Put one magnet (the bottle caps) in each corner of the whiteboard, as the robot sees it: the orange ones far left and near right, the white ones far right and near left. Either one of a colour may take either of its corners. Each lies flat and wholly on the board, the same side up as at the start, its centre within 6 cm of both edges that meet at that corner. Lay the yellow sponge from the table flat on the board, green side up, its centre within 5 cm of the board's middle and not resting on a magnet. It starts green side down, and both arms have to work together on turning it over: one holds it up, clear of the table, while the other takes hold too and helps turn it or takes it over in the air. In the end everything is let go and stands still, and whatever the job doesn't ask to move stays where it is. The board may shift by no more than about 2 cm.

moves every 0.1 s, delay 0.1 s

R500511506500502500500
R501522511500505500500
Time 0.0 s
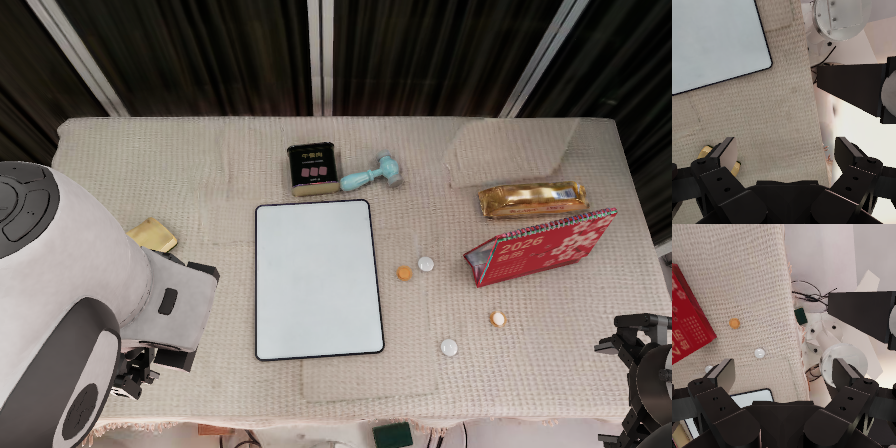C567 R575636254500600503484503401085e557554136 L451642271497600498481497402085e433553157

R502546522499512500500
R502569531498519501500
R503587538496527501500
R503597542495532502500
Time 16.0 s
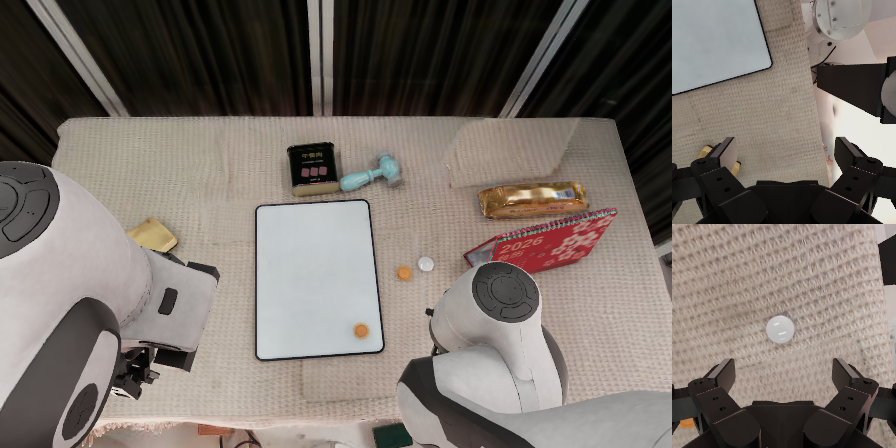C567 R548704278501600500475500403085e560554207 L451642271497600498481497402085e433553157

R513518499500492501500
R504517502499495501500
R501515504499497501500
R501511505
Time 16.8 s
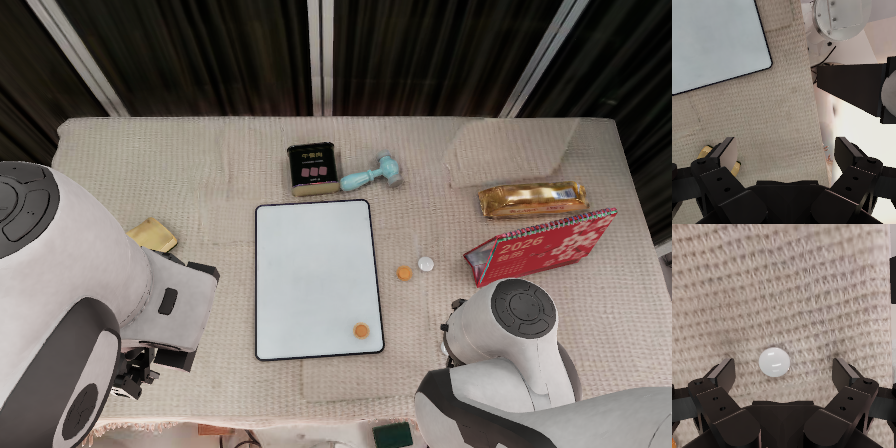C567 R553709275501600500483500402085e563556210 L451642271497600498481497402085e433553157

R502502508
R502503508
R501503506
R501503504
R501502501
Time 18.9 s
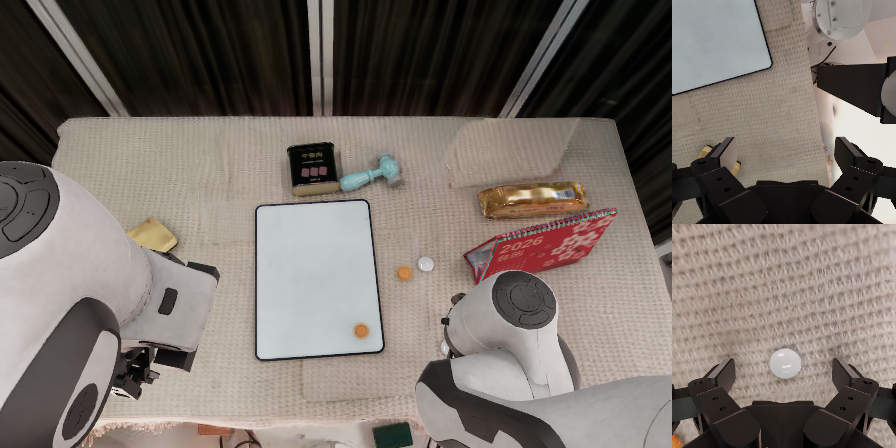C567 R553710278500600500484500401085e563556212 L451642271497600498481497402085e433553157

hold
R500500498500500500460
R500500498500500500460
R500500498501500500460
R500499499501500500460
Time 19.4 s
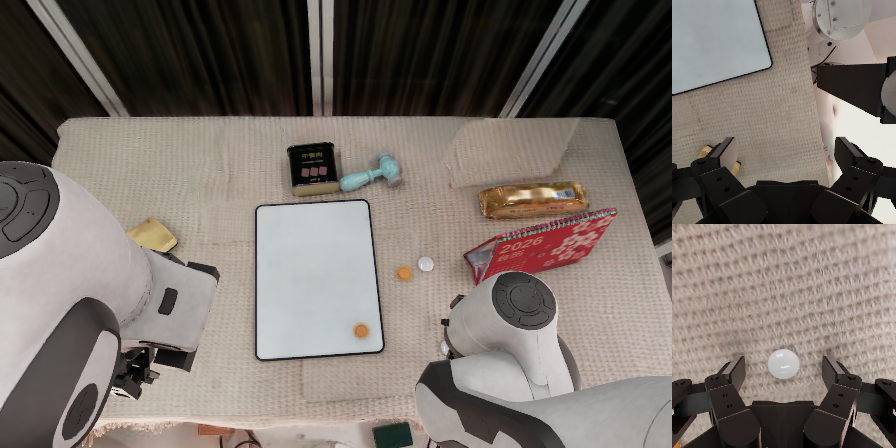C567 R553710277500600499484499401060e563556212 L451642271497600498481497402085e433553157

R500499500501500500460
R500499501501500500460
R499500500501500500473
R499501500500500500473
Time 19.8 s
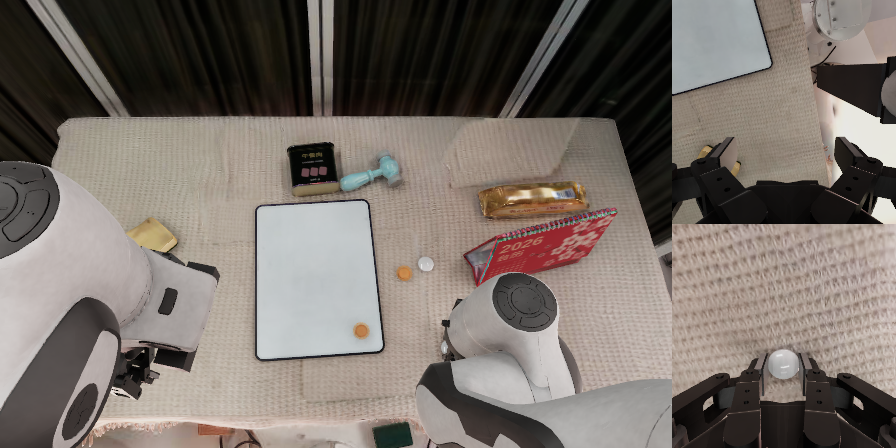C567 R553710277500600500484500401027e563556211 L451642271497600498481497402085e433553157

R499501501500500500473
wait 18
R498491500 L490501497
R496481500 L481503494501499499500
R475470501 L466505490502498498500
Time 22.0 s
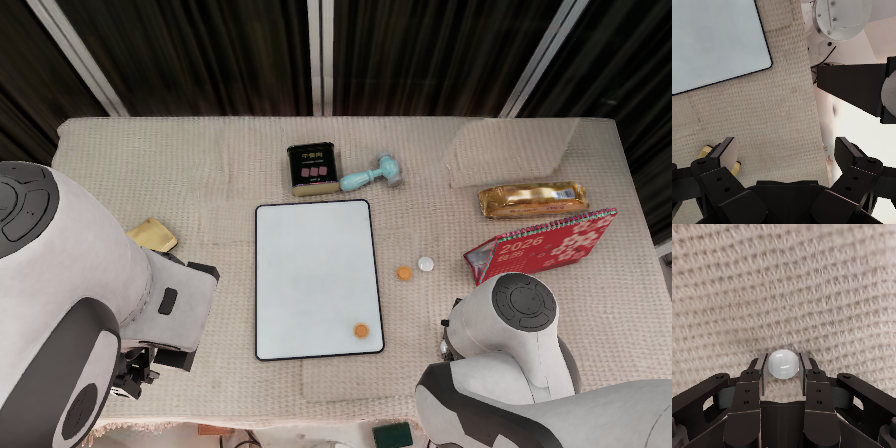C567 R553709277500600500484500401027e563556211 L451642271498600498481497402085e433553157

R455461500 L454507486503497498500
R432464499 L453506484504498499500
R418471498 L458505484504499499500
R412481497 L469504487504500500500
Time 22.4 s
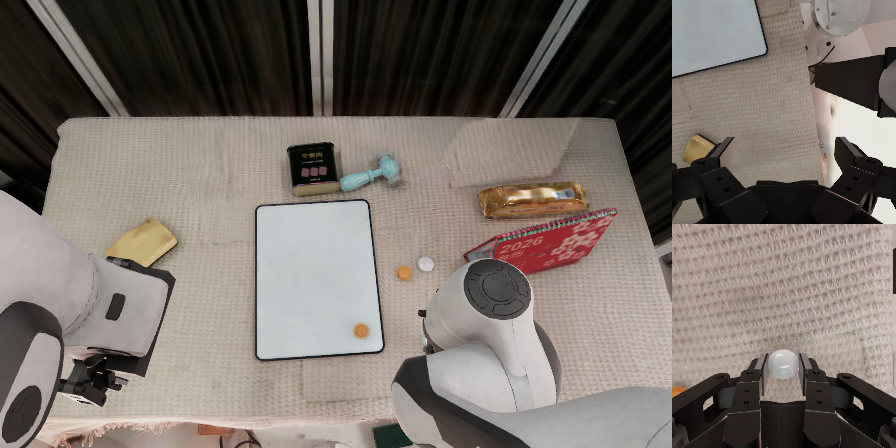C567 R541702279501600501485501401027e559554207 L441644269500600497484497401085e433555154

R412490498 L477503490503500501500
R415496500 L483503492502501502500
R417500503 L486503494
R418505506 L489503495
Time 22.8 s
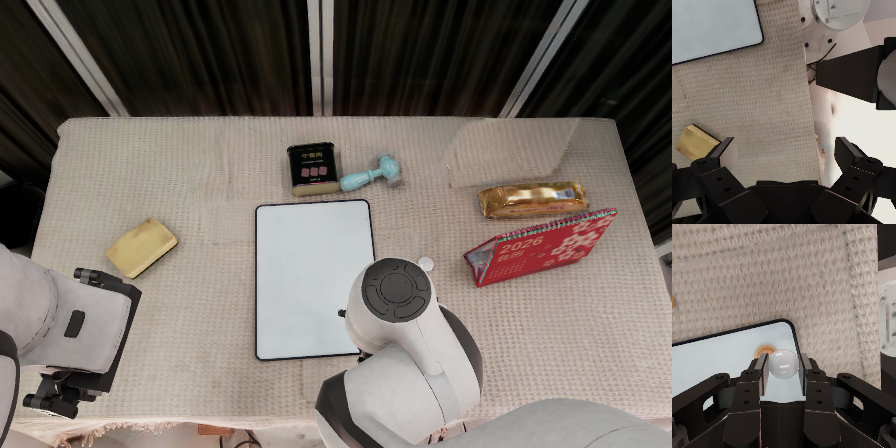C567 R513697278500600502484502401027e552554206 L435644267501600499485499401085e433557150

R418508508 L491503496
R427512508 L492502496
R435515508 L493502496
R453518507 L493502497
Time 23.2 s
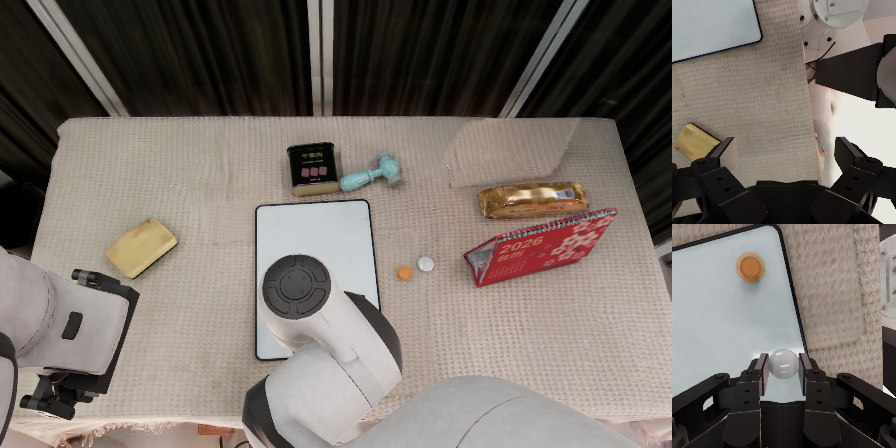C567 R489698279500600501484501401027e544558211 L434645266501600499485499401085e433557150

R467519507 L493502497
R483519506 L494502497
R492517506 L496501498
R498513505 L498500499
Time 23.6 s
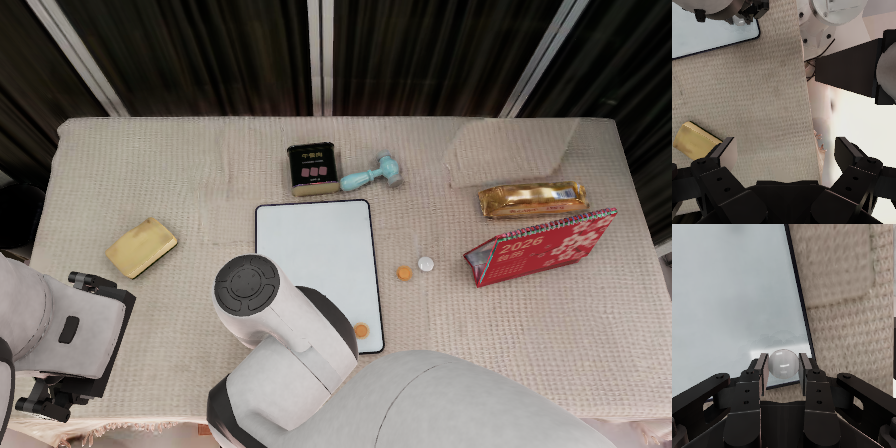C567 R478703280500600500484500401027e539564217 L433645266500600499484499401085e434557149

R500509504
R499506503
R499504503
R498504503
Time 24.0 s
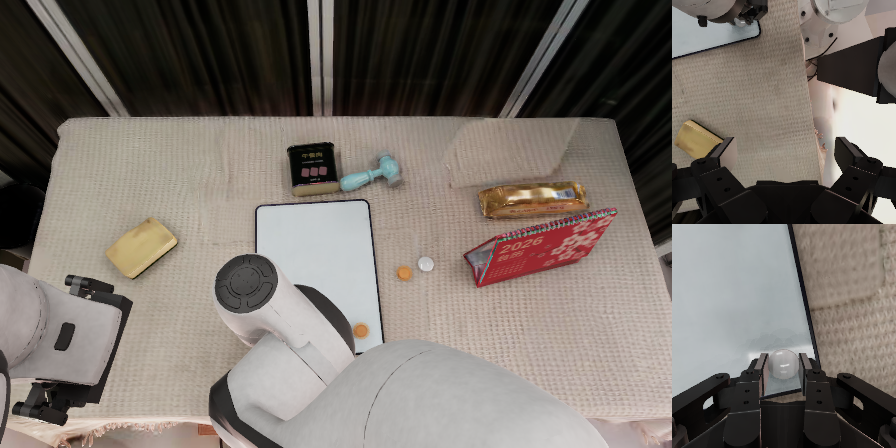C567 R478707280501600499484499401027e538566220 L432645265500600500484500401085e434558147

R498504503
R498504503
R498504503
R497504503
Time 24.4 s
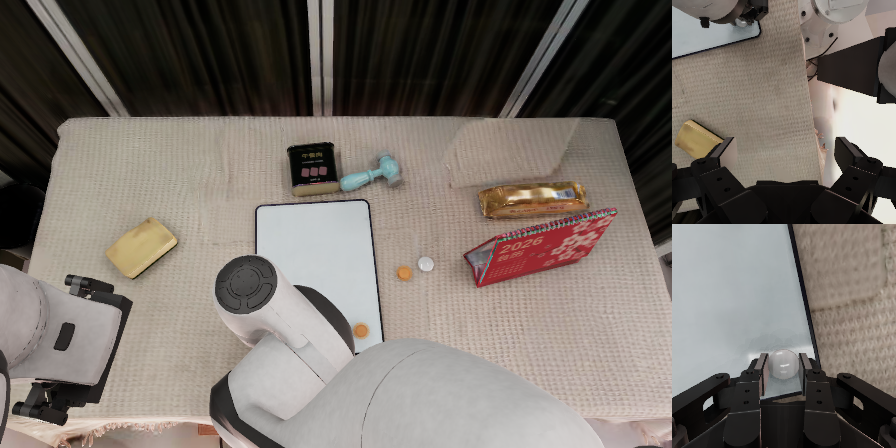C567 R478708280501600499484499401027e538566220 L432645265500600500484500401085e434558147

R497504503
R497503503
R498502503
R498502503
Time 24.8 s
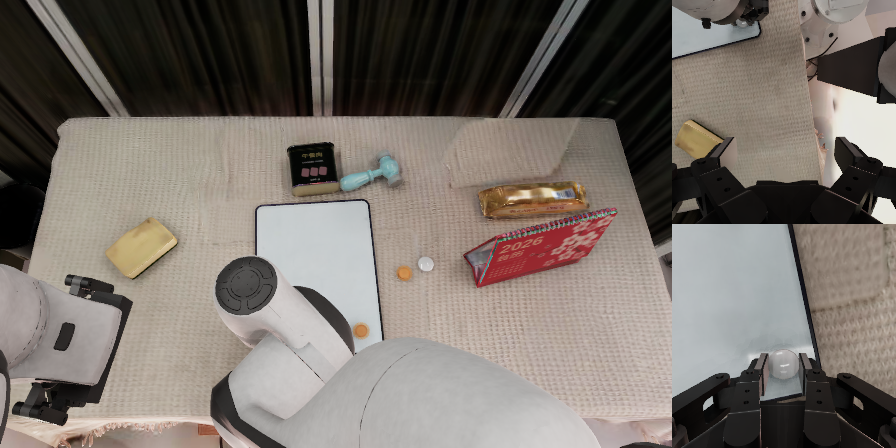C567 R478708280501600499484499401027e537567221 L432645265500600500484500401085e434558147

R498502503
R498502503
R498502503
R498502503
R498502502
R499502502
R499501501
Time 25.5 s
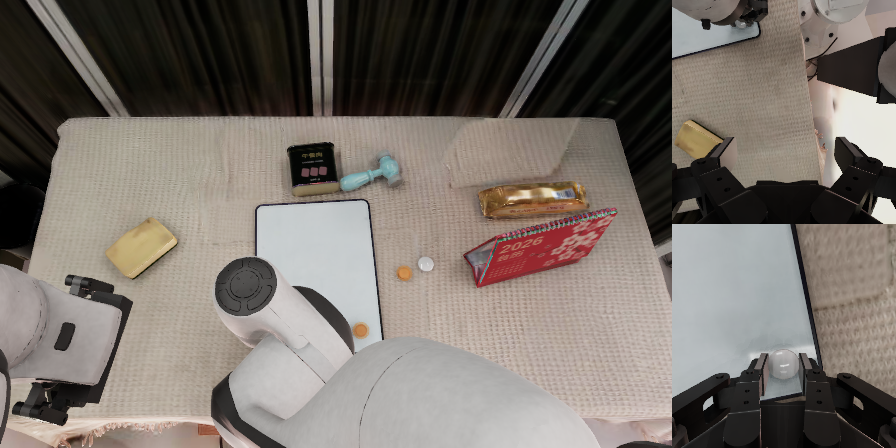C567 R478708281501600500484500401027e537567221 L432645265500600500484500401085e434558148

hold
hold
hold
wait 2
R499501500500500500525
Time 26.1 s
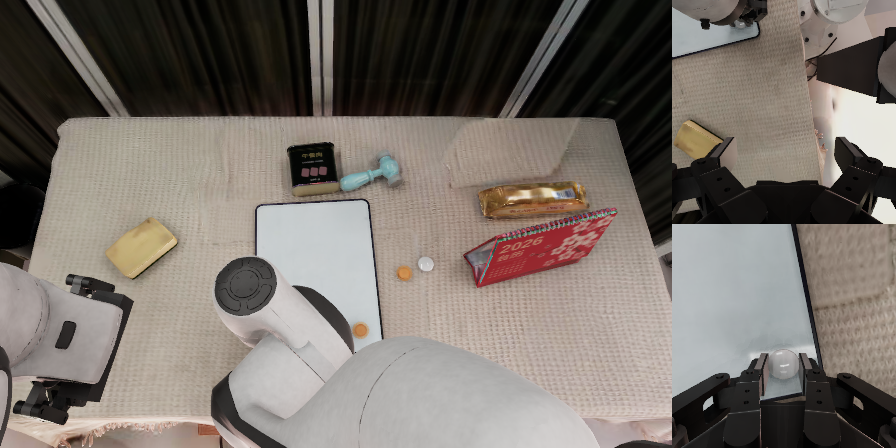C567 R478708281501600500484500401027e537567221 L432645266499600500484500401085e434558148

R499501500500500500525
R499501500500500500525
R500500500500500500517
R502488501500500500506
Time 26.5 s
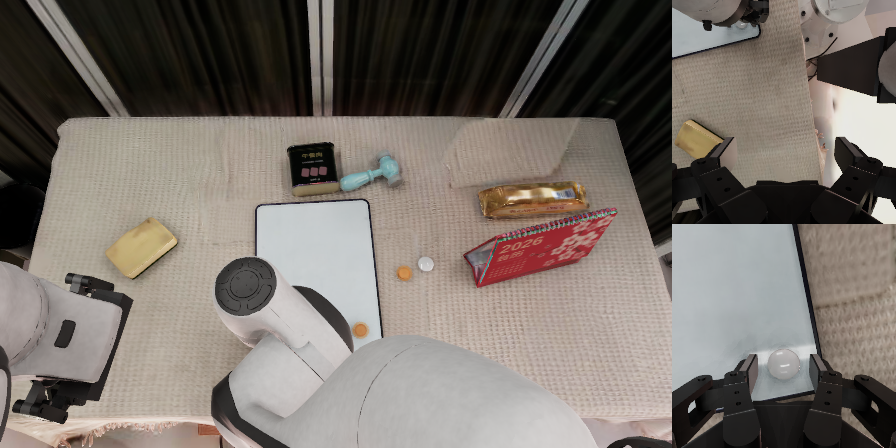C567 R477709281500600500484500401049e537567221 L432645266499600500484500401085e434558148

R505476502
R524468511500500499533
R545460518499500497533
R568465526498500495531
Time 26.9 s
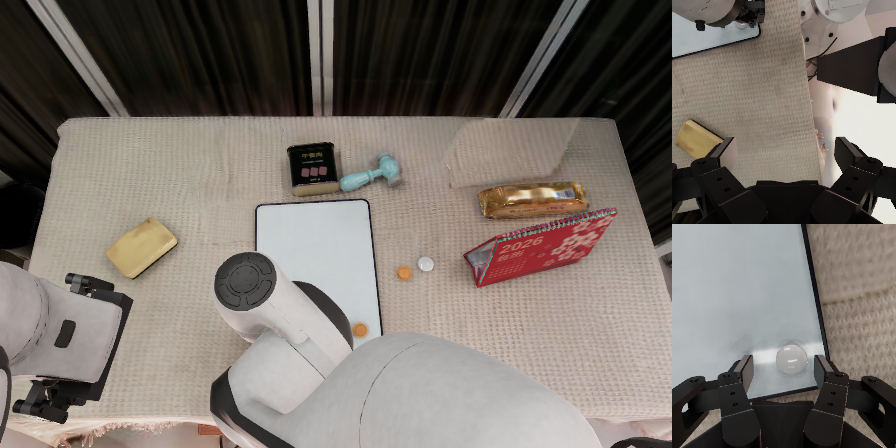C567 R478707284500600501484501401060e538567221 L432645266499600500484500401085e434558148

R582473530498500494519
R586485530497499493507
R585493528496499493500
R582498527496498492500
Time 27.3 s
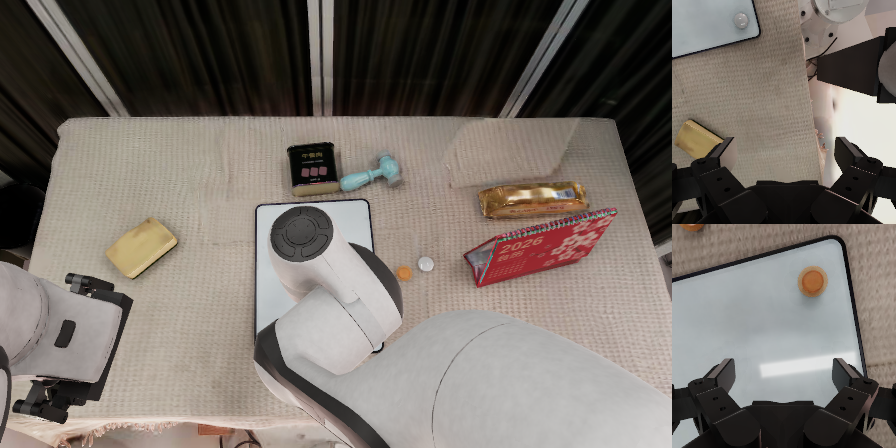C567 R500701296506600501483502402085e545564220 L432645266499600500484500401085e434558148

R579498529496498492500
R577500531496498493500
R575503533496498493500
R566508530497498495500
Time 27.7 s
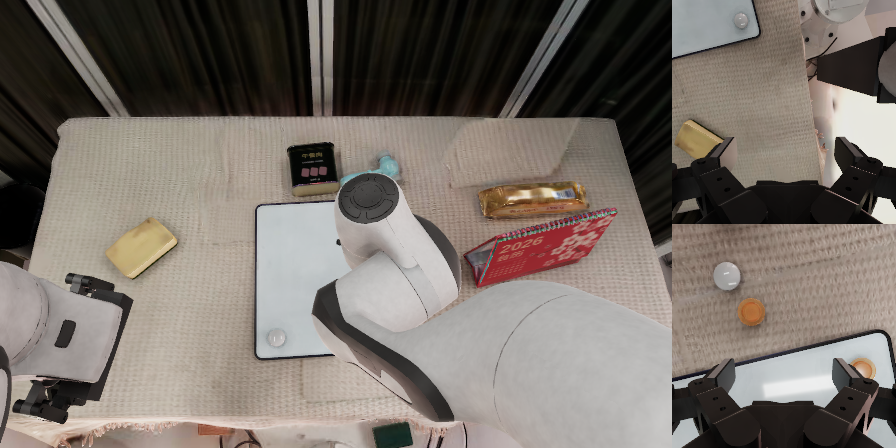C567 R525702306515599500482502402085e550565223 L432645266499600500484500401085e434558148

R557511527497498496500
R541514519497498498500
R528514513497498499500
R516513507497498500500
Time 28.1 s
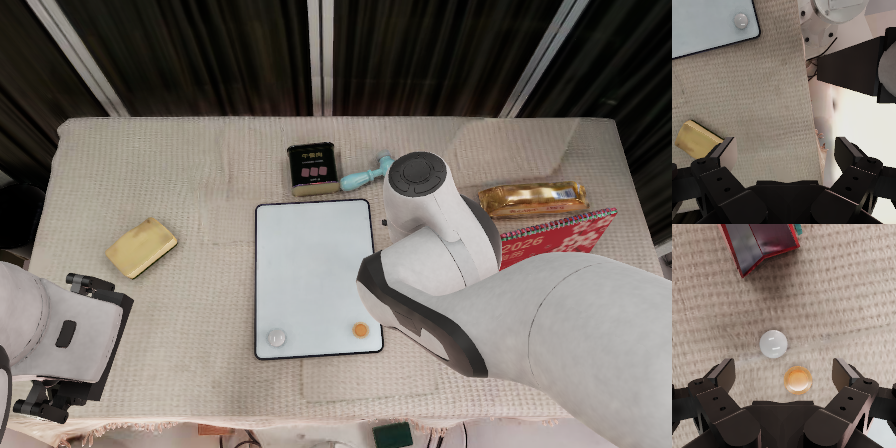C567 R542706314519598499482502402085e554569228 L432645266499600500484500401085e434558148

R508511503498498500500
R503507501
R501505500
hold
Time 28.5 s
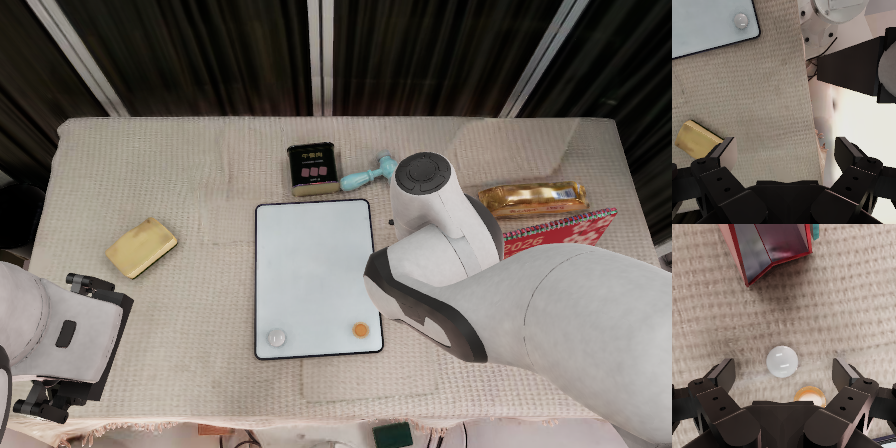C567 R545710316520598497483501402085e555572231 L432645266499600500484500401085e434558148

R501498500
R502496500
R502495500
R502495500
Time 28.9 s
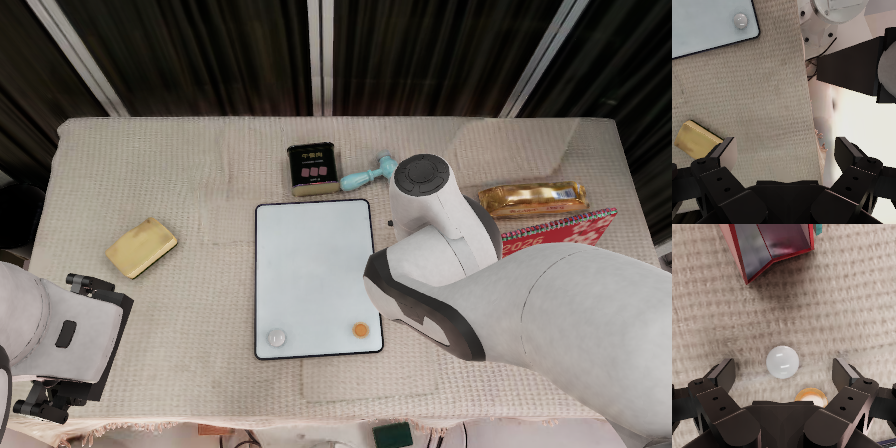C567 R545711316520598497483501401085e555573232 L432645266499600500484500401085e434558148

R502496499
R502496498
R501496497
R499497497
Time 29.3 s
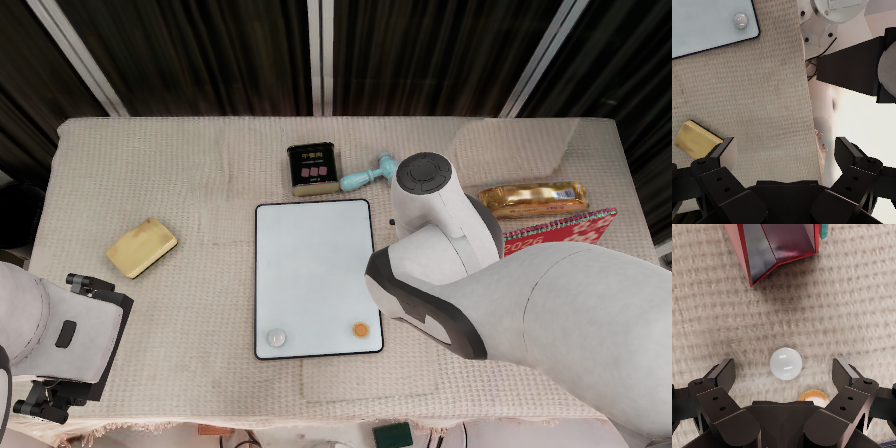C567 R546711316520598497484501401085e555573232 L432645266499600500484500401085e434558148

R498497497
R498497496
R498498496
R499499496
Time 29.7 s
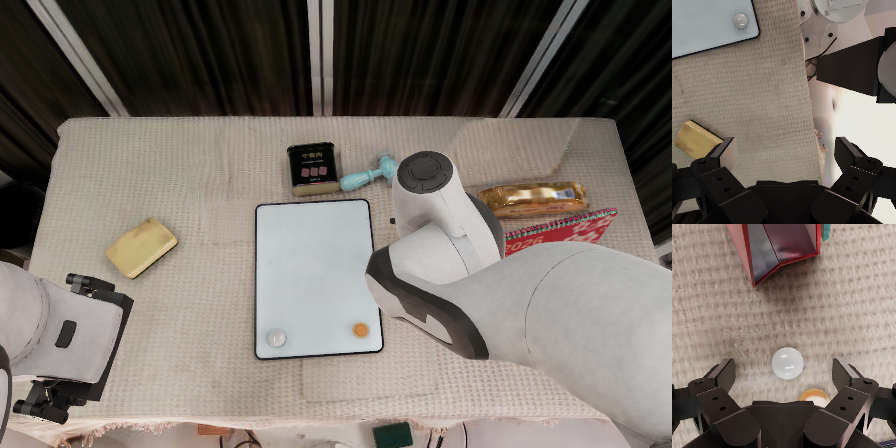C567 R546710317520598498484501401085e555573232 L432645266499600500484500401085e434558148

R500500495
R501500495
R500500496
R500500498
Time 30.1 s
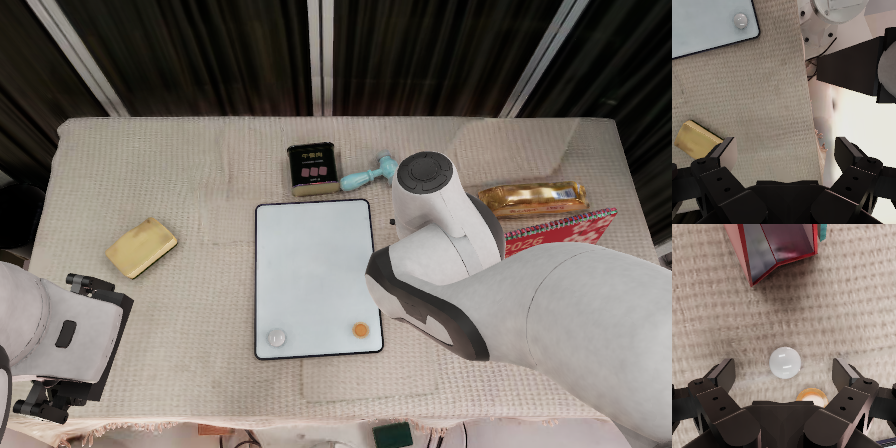C567 R546710316520598497484500401085e555572231 L432645266499600500484500401085e434558148

hold
hold
hold
R499500500500500501460
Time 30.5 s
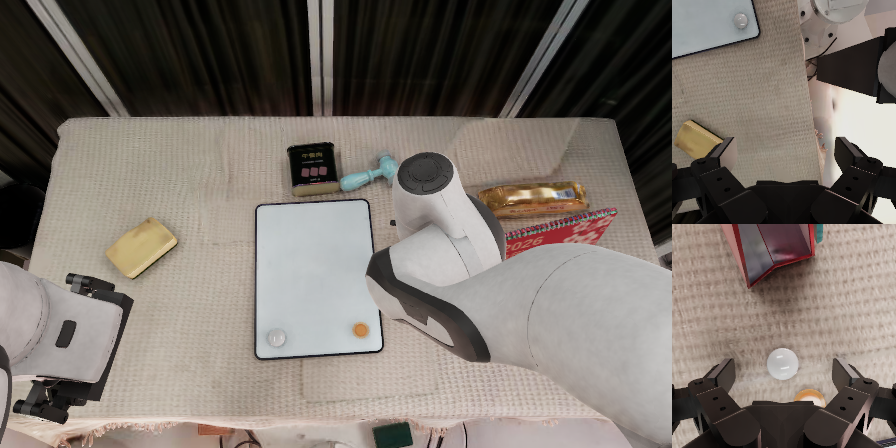C567 R546710316520598497484500401085e555572231 L432645266499600500484500401085e434558148

R499499501500500501460
R499499501500500500460
R500499501500500500460
R500500501500500500460
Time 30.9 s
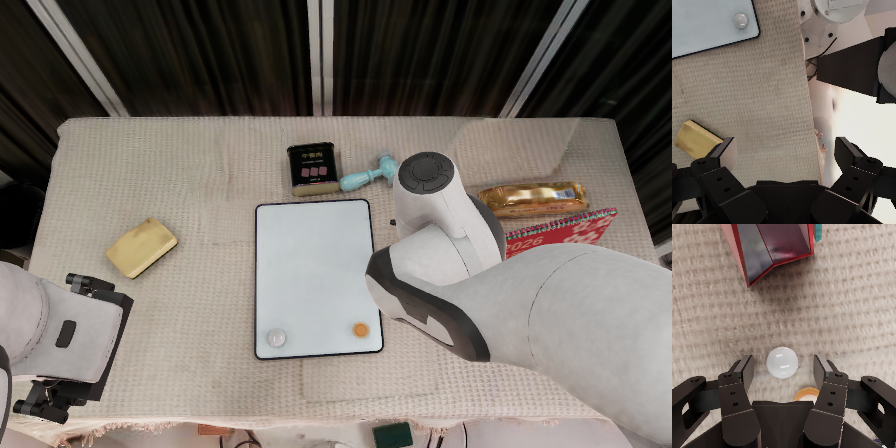C567 R545710316519598497484500401047e555572231 L432645266499600500484500401085e434558148

R500500501500500500460
R500501502500500500473
R500502502500500500473
R500502502500500500473
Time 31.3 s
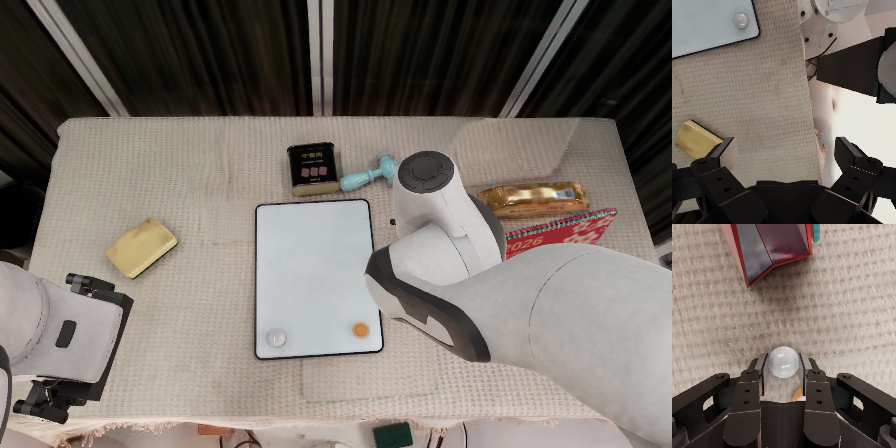C567 R545709315519598497484500401027e555572231 L432645266499600500484500401085e434558148

R500502502
R500502502
R500502502
R500502502
R500502502
R500502502
R500502502
R500502502
R500501502
R500501502
R500501502
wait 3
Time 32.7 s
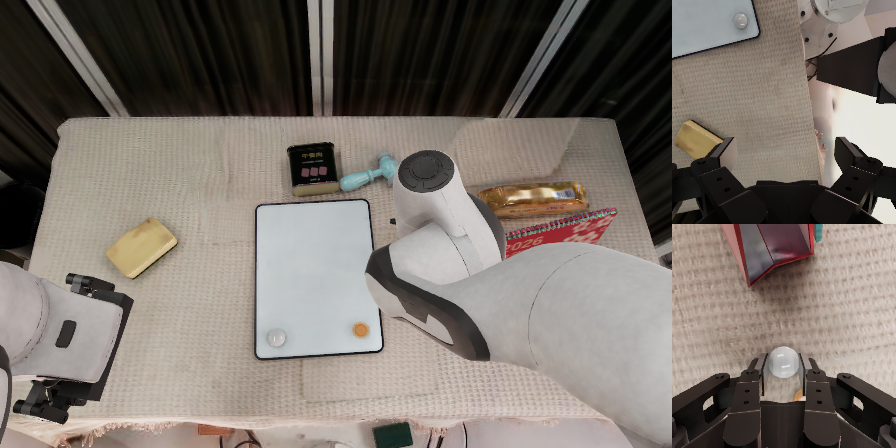C567 R545710316519598497484500401027e555572231 L432645266499600500484500401085e434558148

hold
R498490501
R497480502
R481469512500517500490
R466460521500534500490
R453463529500550499490
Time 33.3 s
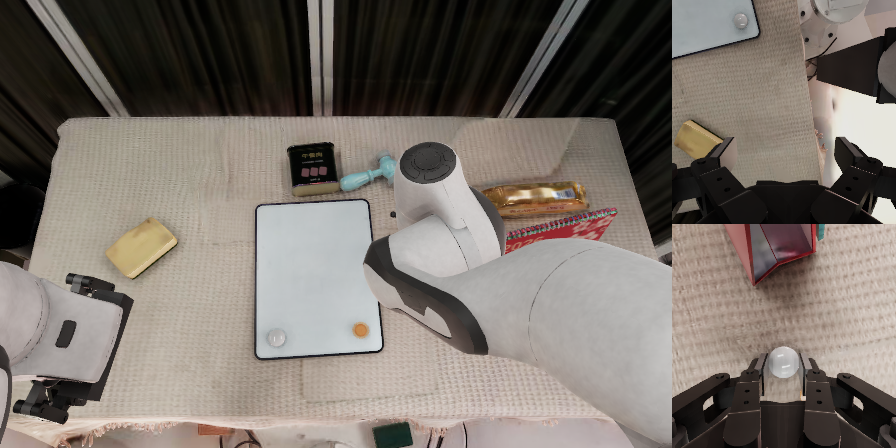C567 R544707318517598495476499403027e554572231 L432645266499600500484500401085e434558148

R445472534500558498490
R444488538500563498490
R447502540499565497490
R453512541499558497490
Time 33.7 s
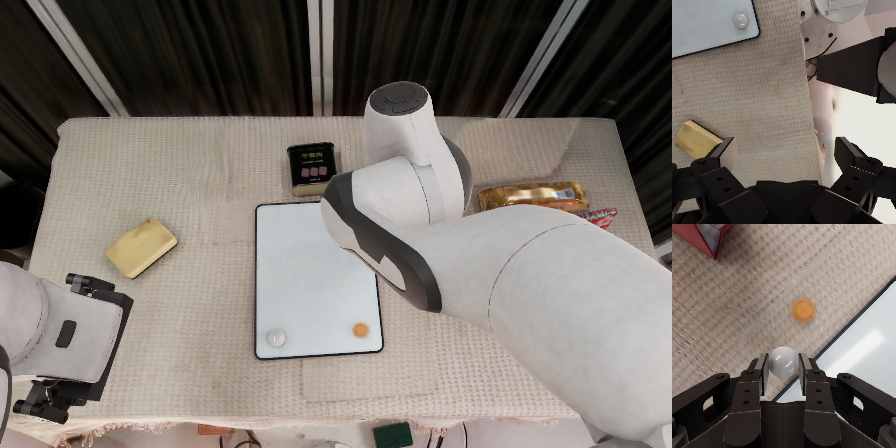C567 R527697326511598486427498432027e549577234 L432645266499600500484500401085e434558148

R457516542499552497490
R466517537499536497490
R474516531500523497490
R484513523500512498490
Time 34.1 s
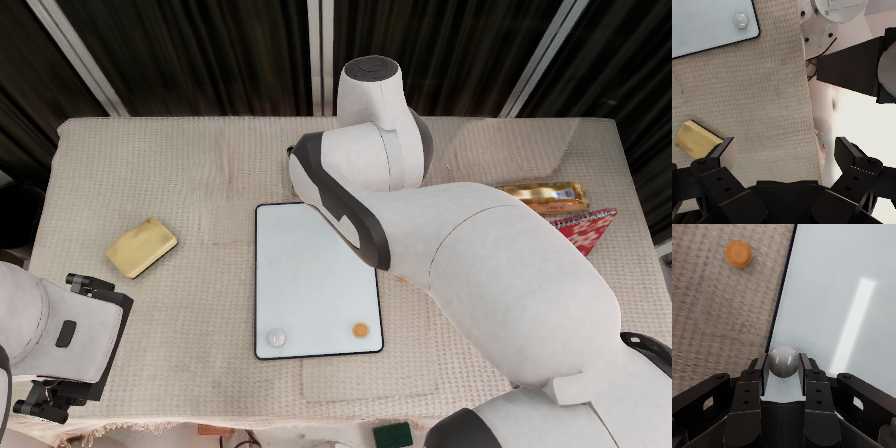C567 R515702336504598481404498473027e543591242 L432645266499600500484500401085e434558148

R490509516500507498490
R495504511500505498490
R497501507500504498490
R499498505500504498490
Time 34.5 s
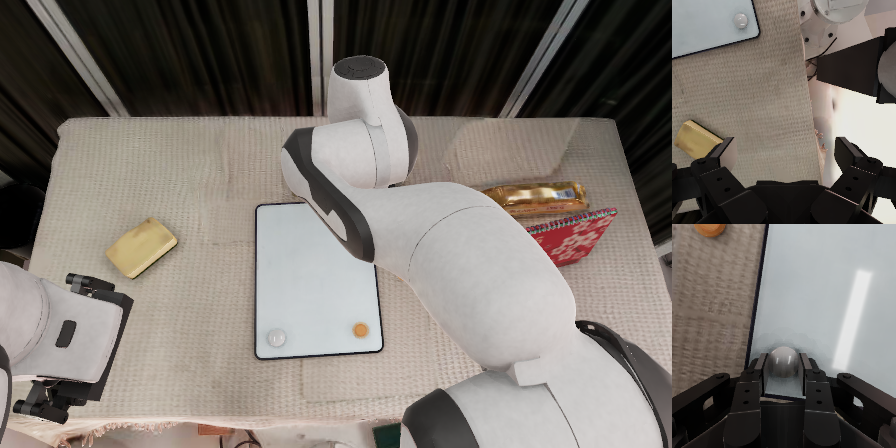C567 R511708341503598481402498478027e541600245 L432645266499600500484500401085e434558148

R499497503500504498490
R500497502500503497490
R500498501500503497490
R500499501500503497490
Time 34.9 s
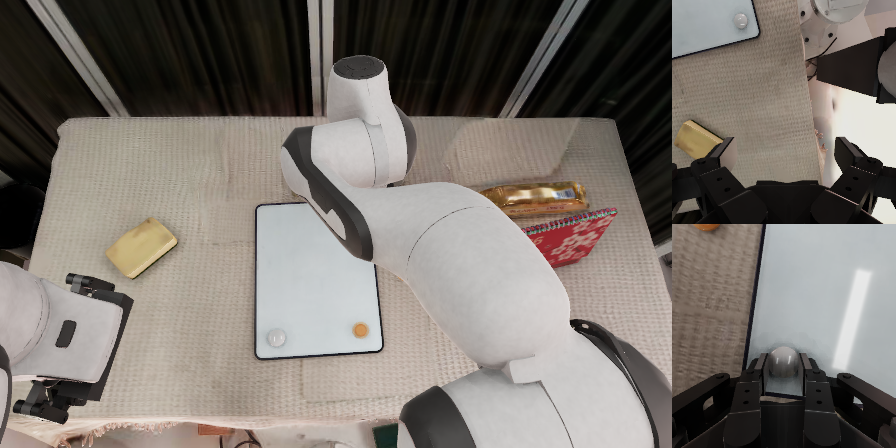C567 R511708341502598481402498478027e541602246 L432645266499600500484500401085e434558148

R500500501501503498490
R500501501501503498490
R500502501501503498490
R500502501501503498490
R500502501501503498490
R500502501501503498490
R500502501501503498490
R500502501501503498490
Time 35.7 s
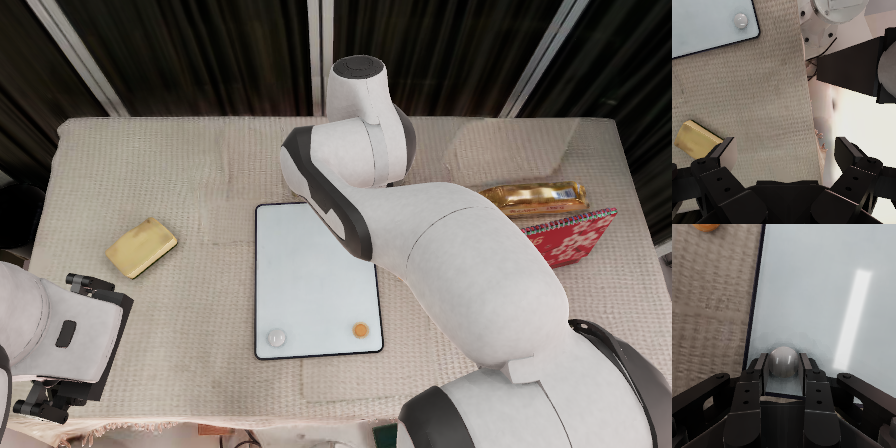C567 R511708341503598480402499479027e540602246 L432645266499600500484500401085e434558148

R500502501
hold
hold
hold
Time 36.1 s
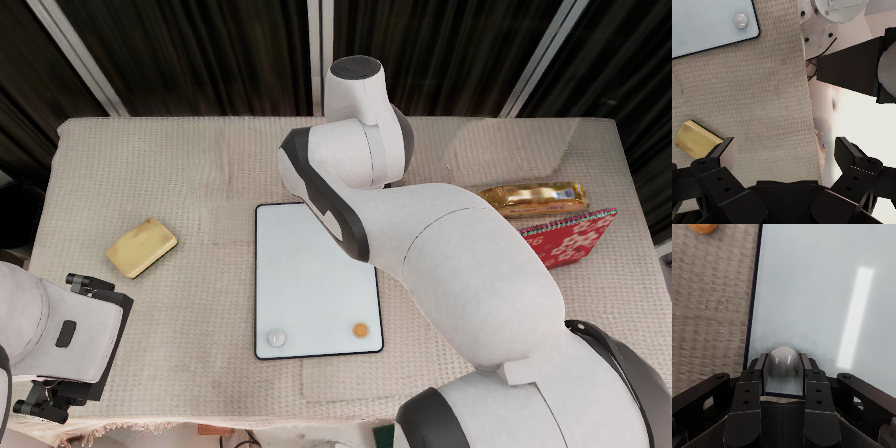C567 R511708341504598481402500481027e540602246 L432645266499600500484500401085e434558148

hold
R500501501500500500525
R500501501500500500525
R500501501500500500525
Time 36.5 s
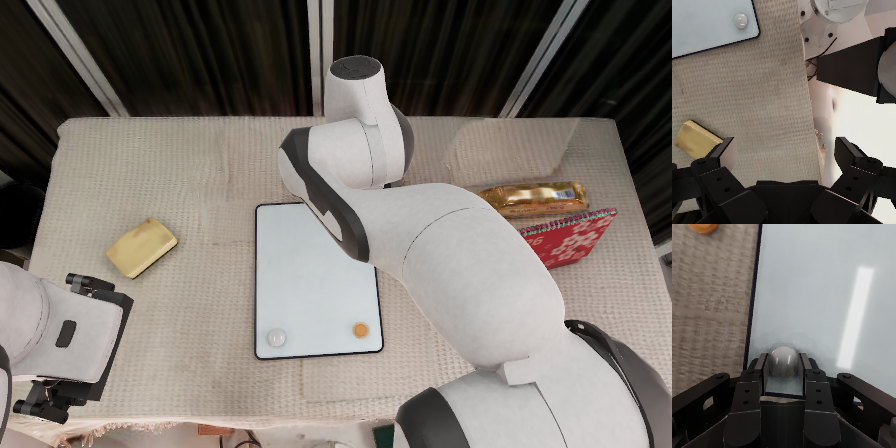C567 R511708341504598481402500481030e540602246 L432645266499600500484500401085e434558148

R500499502500500500518
R500488497500499500506
R501478492
R512470477502482502533
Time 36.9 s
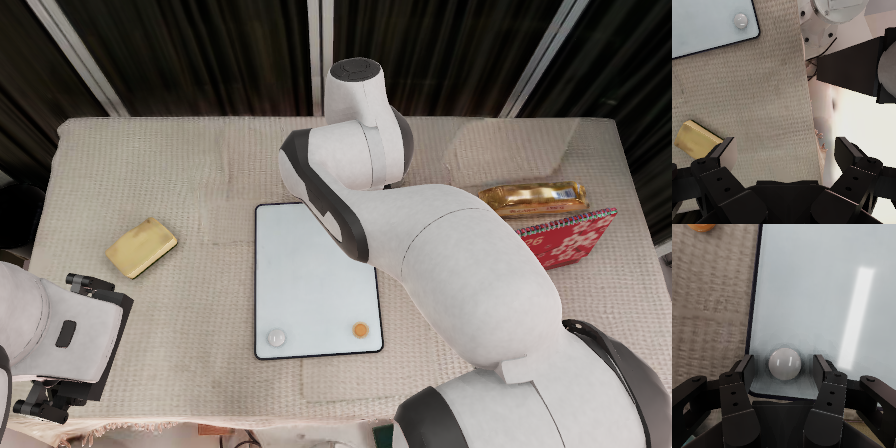C567 R511709341504598481402500481052e540602246 L432645266499600500484500401085e434558148

R523463462504465504533
R535467449506448506531
R544472437506440506519
R548481431506436506507
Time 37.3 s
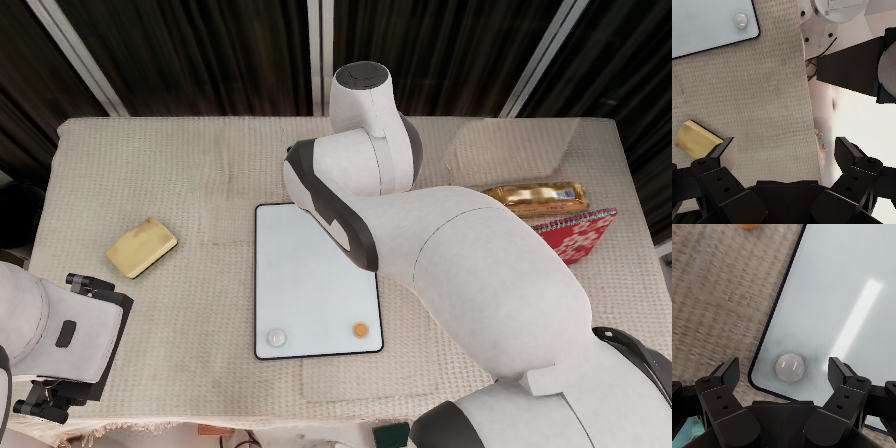C567 R515705339504599488413498451081e542592242 L432645266499600500484500401085e434558148

R549490430506434506500
R546497433505440505500
R542502437505446504500
R533506446504461502500
